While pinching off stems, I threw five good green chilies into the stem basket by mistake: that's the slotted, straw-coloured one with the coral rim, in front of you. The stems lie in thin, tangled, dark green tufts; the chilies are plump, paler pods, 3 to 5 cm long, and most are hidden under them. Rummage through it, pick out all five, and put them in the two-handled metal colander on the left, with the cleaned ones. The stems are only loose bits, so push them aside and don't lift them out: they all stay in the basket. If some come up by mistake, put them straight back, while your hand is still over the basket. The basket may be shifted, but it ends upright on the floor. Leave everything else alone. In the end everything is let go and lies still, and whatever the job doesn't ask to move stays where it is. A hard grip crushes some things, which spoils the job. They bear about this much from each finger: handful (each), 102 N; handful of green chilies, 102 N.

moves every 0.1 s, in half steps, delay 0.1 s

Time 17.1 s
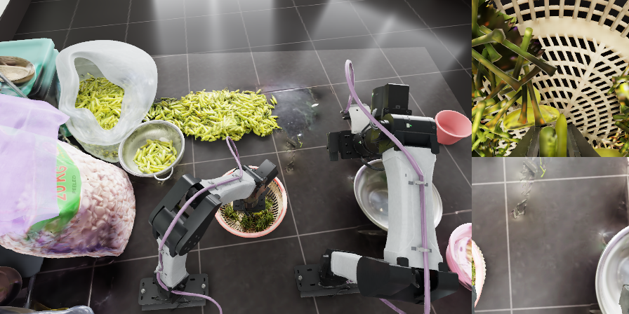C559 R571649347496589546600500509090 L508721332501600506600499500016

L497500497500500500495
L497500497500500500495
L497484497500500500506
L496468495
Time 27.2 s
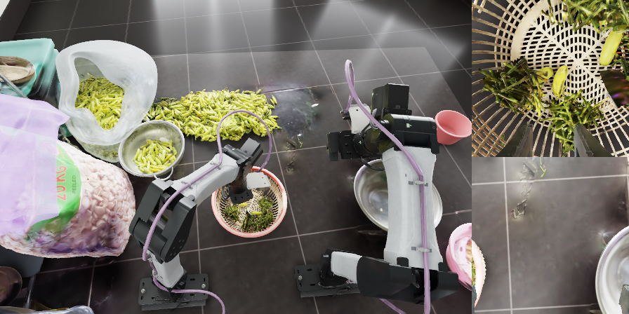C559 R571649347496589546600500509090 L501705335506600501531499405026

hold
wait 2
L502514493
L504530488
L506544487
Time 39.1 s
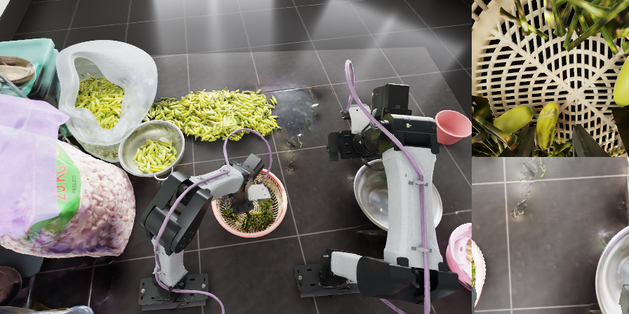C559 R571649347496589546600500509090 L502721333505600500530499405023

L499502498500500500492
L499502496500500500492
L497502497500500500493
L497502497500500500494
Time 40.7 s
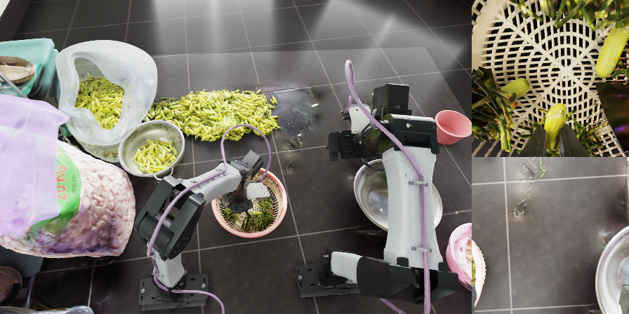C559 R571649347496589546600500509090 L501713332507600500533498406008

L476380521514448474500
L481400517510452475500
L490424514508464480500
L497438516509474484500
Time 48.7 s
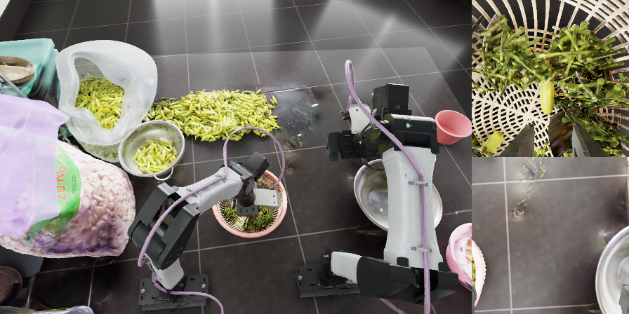C559 R571649347496589546600500509090 L512710326524597495499495400024

L499510515508496504500
L498512513506496504500
L498512511506496504500
L498512511506496504500
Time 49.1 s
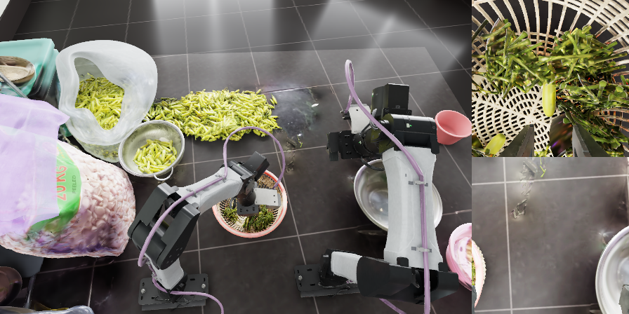C559 R571649347496589546600500509090 L512710326525597496499496400024

L496512512506496504500
L495512510506496504500
L495512510504496505500
L494512508505496507500
L493512509505496507500
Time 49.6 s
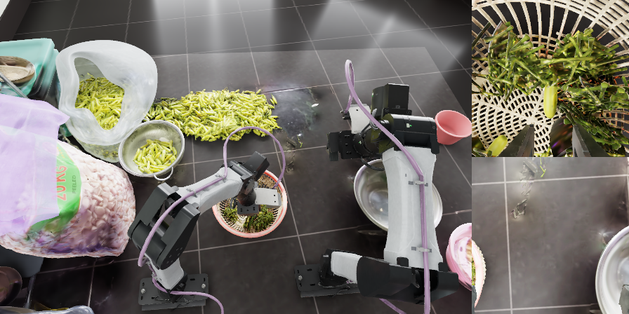C559 R571649347496589546600500509090 L513710326526597496499496400024

L499520504505496507500
L506526500505496507500
L509538501505496507500
L503548501503494508500
L492554503501492510500
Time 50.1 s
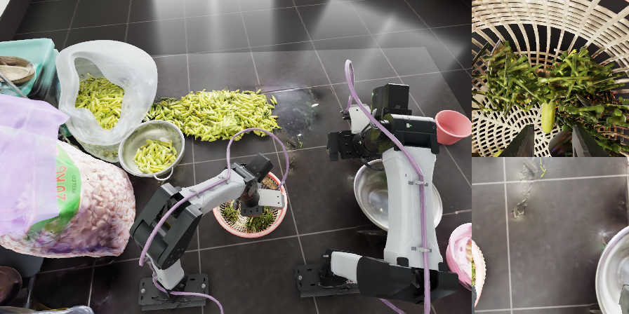C559 R571649347496589546600500509090 L517711326529596497497498400024

L482558498499492515500
L474558492496492518500
L477542495497494516500
L489512506503494508500
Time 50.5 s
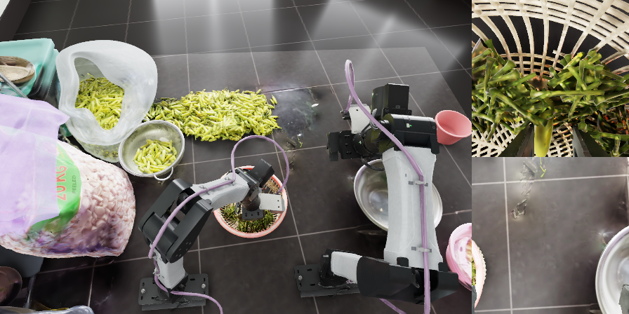C559 R571649347496589546600500509090 L516718326526597496498497400024

L489512506505494507500
L490512508505494507500
L490512508505494507500
L489510506505494507500
L489510506505494507500
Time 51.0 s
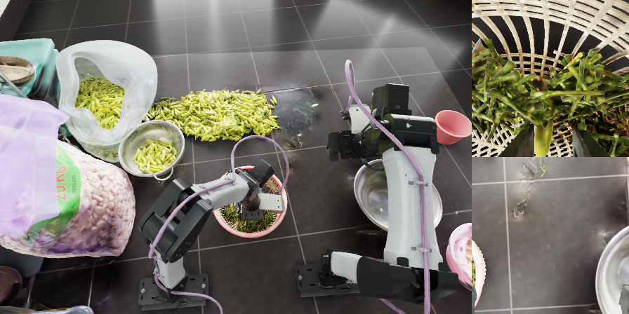C559 R571649347496589546600500509090 L516718326526597496499497400024

L491510505502496506500
L491510505502496506500
L491514505502496506500
L491516505504496505500
L491516505504496505500
L491516505504496505500
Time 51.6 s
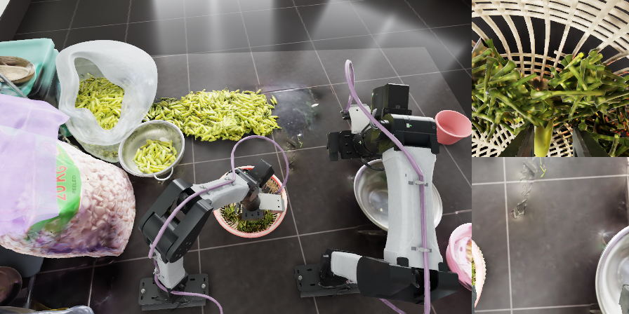C559 R571649347496589546600500509090 L517718326526597496499496400024

L491516505502496506500
L491516505502496506500
L491516505503496508500
L491516505503496508500
L491516505503496508500
L491516505502496506500
L489516506502496506495
L491516505502496506495
L491516505505496507494
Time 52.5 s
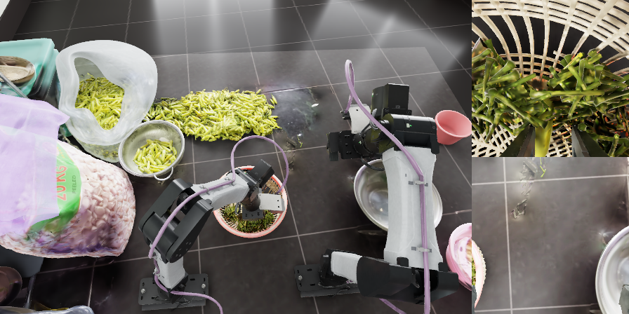C559 R571649347496589546600500509090 L517718325526596496499496400022

L492516507505496507500
L491516510505496507500
L491516510505496507500
L491516510505496507500
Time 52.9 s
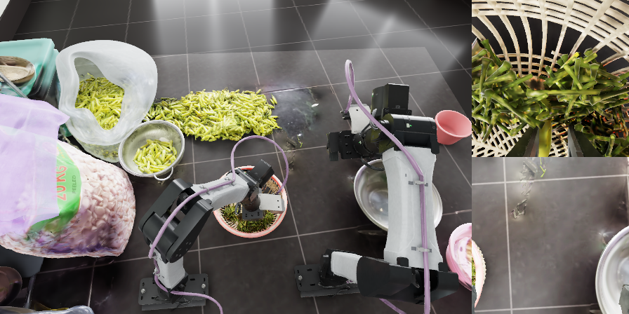C559 R571649347496589546600500509090 L517718325526596496499496400018

L491516510505496507500
L491516510505496507500
L491516510505496507500
L491516510505496507500
L491516510505496507500
L491516510505496507500
L491516510505496507500
L491516510505496507500
L491516510505496507500
L491516510505496507495
L491516510505496507495
L491516510505496507493
L490516508505496507494
L492516507505496507495
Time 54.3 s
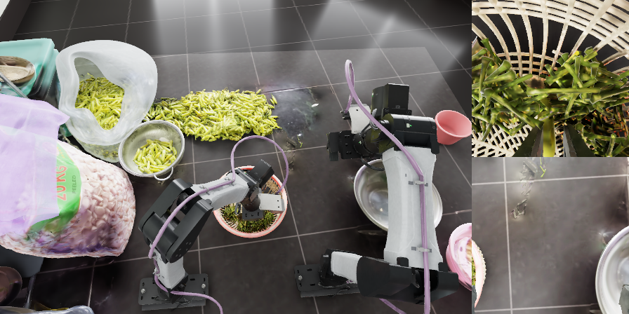C559 R571649347496589546600500509090 L516718326526597496500496400011

L491516505502496506495
L492514503502498506495
L492514503502498506495
L492514501500498506500
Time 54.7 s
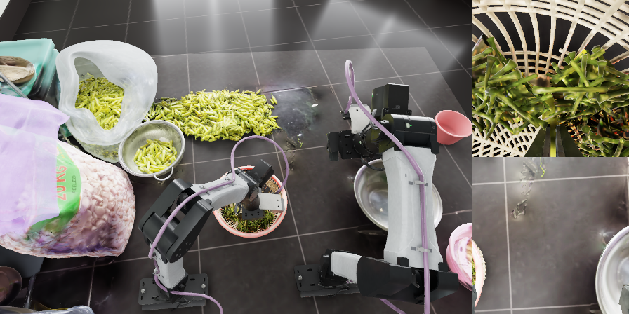C559 R571649347496589546600500509090 L516718326526597498500498400001

L492516501500498506500
L492516501500498506500
L492516501500498506500
L477504500500498506506
L464494500500498506500
L457458498500498506500
L451424498500498506500
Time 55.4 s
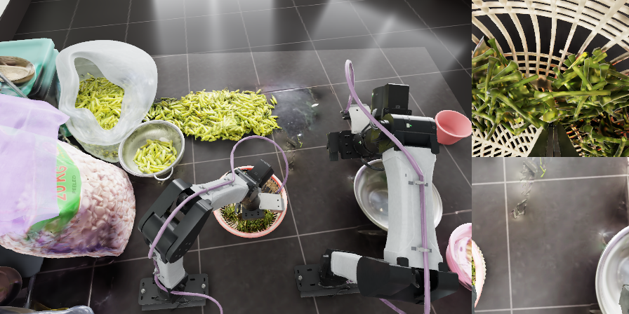C559 R571649347496589546600500509090 L516718326526597498500498400000

L447384506500480506500
L460350514504462501500
L461350533507448495500
L448370540503440497500
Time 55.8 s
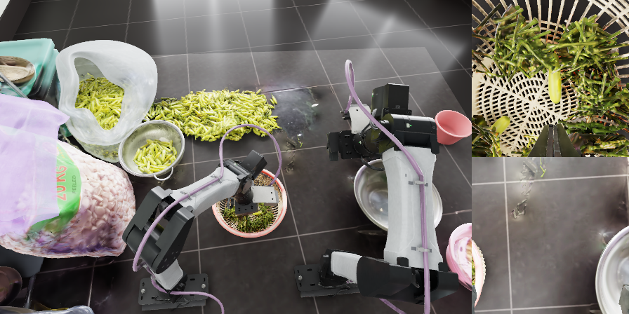C559 R571649347496589546600500509090 L510708327524597498506497400000

L436416540500444500500
L435446538498450501500
L450462526500464500500
L466462523504474499500
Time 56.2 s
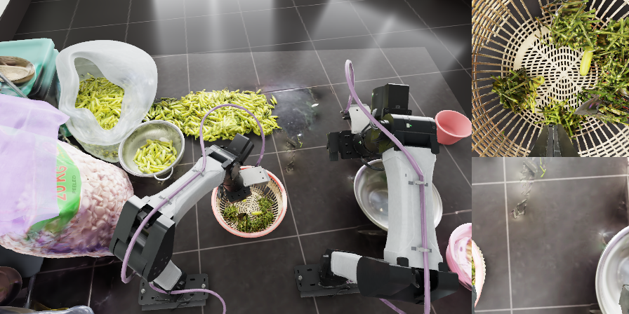C559 R571649347496589546600500509090 L502695334524597505535497406000

L483460517508486497500
L492460513508492497500
L496462512509494497500
L496462512509494497500
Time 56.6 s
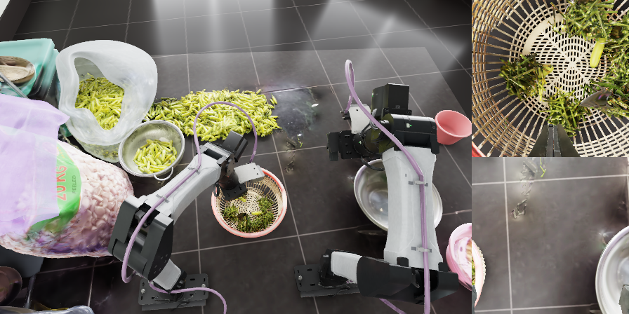C559 R571649347496589546600500509090 L499695336523597505540495409000

L498464511509494497500
L496464512509494497500
L497468510508496497500
L498478505506498498500
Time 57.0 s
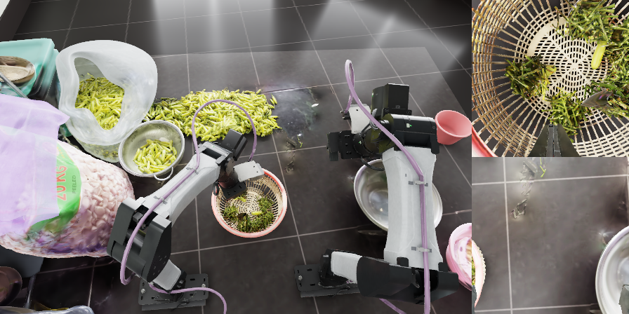C559 R571649347496589546600500509090 L499693336524597507541496409000

L498492501
hold
hold
hold
